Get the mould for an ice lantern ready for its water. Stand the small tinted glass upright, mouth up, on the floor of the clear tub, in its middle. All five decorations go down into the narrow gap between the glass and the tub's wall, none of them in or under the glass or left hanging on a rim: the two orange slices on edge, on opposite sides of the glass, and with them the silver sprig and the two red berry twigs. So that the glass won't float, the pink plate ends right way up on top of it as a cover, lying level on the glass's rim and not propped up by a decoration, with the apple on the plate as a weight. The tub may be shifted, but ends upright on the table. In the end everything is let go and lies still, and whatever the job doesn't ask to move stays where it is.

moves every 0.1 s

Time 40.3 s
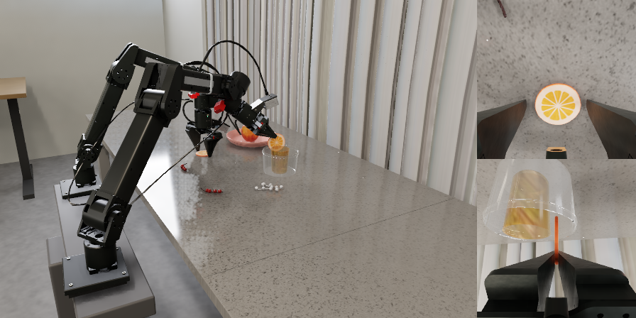C519 R527588542576562519475501597004 L469613574499600500440499580073

R500508502 L501502500
R500507502 L501502500
R500505502 L502502500
R500505502 L502502500
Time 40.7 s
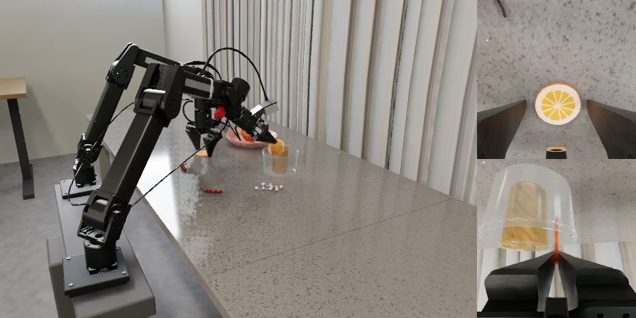C519 R528592542576562520475500597004 L469613574499600500440499580073

R499504501 L501502500
R499505501 L501502500
R499505501
R500504502
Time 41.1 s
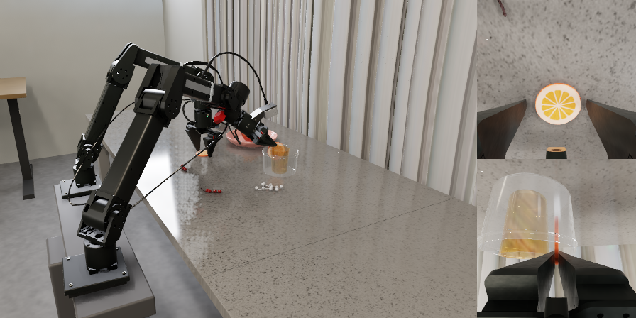C519 R527595542576562520475500597004 L469613574499600500440500580073

R500502502
hold
L501501500500501500460
L501501500500501500460
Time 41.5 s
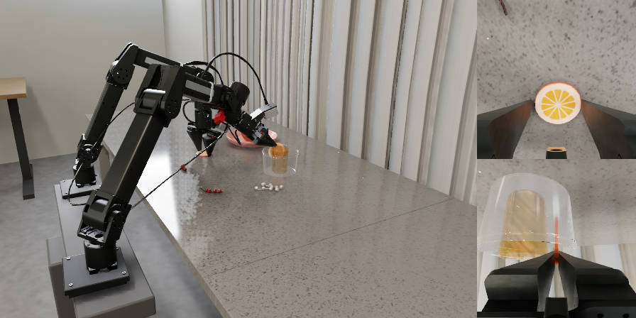C519 R528595543576561520475499597004 L469613574500600500440500580057

L499501500500500500460
L499501500500500500460
L499501500500500500460
L499501500500500501460
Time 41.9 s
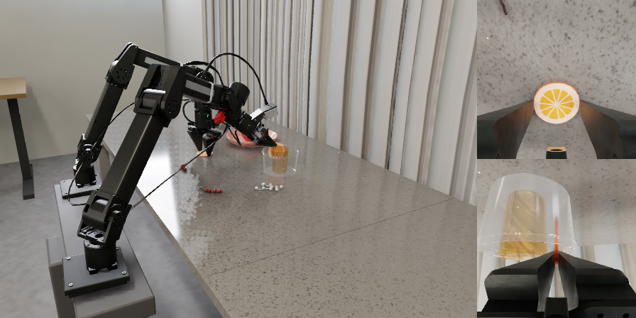C519 R528595543576561520475499597004 L469613574500600500440500580055

hold
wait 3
R499500500499500501514 L499495500
R499500500499500501507 L499489500
R499499500 L502487497499503496490
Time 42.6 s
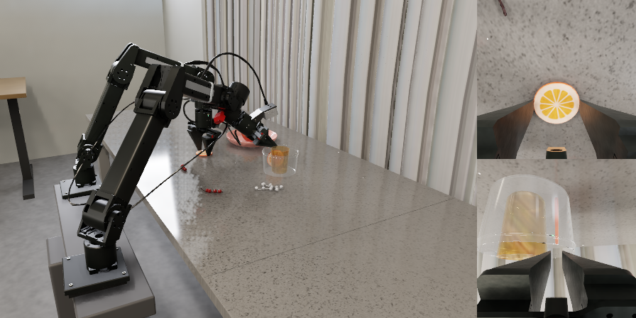C519 R527595543576562520475500597011 L469612574498600500440499580055

L507486492499506490490
R500488500 L513484487498510484490
R500478500 L517481484498513480490
R490474493500496500515 L519481483497514479490
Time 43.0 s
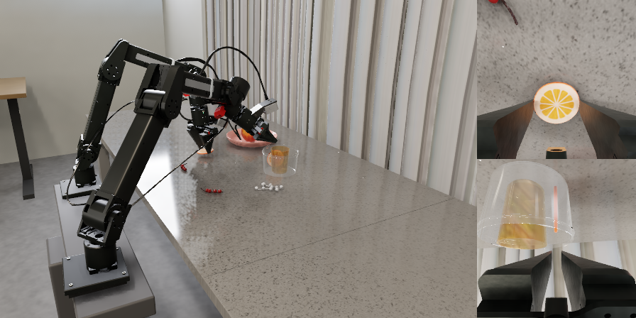C519 R527591542576562520474500597013 L471609570513599497450509586055

R478477486499491501515 L520480483497514479490
R472474485500488501509 L518482485498512481490
R472472488501488500500 L516483486498511483490
R473473487501488500500 L514483488499510484490
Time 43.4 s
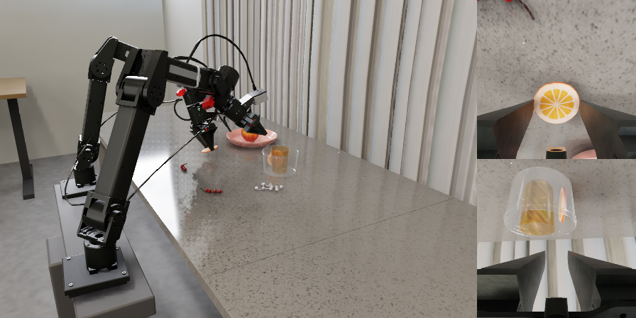C519 R517582536572563529463500593025 L475606565531595492464520591055

R481482492500491500500 L511485491499508488490
R481481491500491500500 L512485491499508488490
R476480487499489500500 L512485489499509486490
R472474485500487501500 L513483487498510484490
